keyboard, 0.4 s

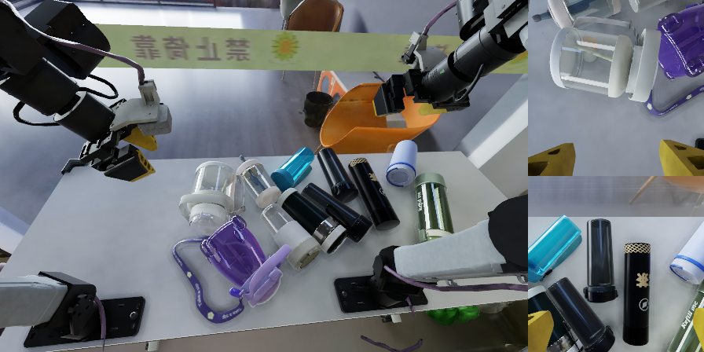R 307 244 405, -6 88 46, 99 0 13, 94. L -195 290 284, 43 89 16, 22 7 -97, 56. Camera 542, 4 76 65, 100 -5 0

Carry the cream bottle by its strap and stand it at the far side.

L> d9 f6 s4 e4 x1
